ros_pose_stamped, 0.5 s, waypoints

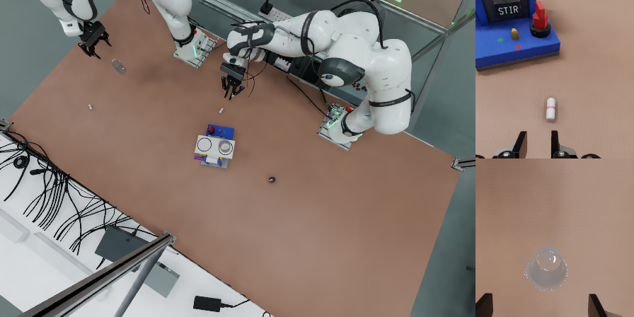R 319 -812 150, 0 0 -100, 100 -1 0, 89. L 165 -121 70, 69 -2 -73, 3 -100 5, 26. Camera 594 201 971, -16 -10 -98, -51 86 -1
right_pose: {position: {x: 0.3194, y: -0.8115, z: 0.1503}, orientation: {x: -0.711, y: -0.704, z: 0.001, w: 0.000}}
right_gripper: {position: 0.0890}
left_pose: {position: {x: 0.1650, y: -0.1213, z: 0.0695}, orientation: {x: 0.929, y: 0.024, z: 0.368, w: 0.018}}
left_gripper: {position: 0.0262}

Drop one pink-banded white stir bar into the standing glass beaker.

right_pose: {position: {x: 0.3193, y: -0.8114, z: 0.1502}, orientation: {x: -0.711, y: -0.703, z: 0.000, w: 0.001}}
right_gripper: {position: 0.0888}
left_pose: {position: {x: 0.1723, y: -0.1254, z: 0.0630}, orientation: {x: 0.924, y: -0.009, z: 0.382, w: 0.002}}
left_gripper: {position: 0.0263}
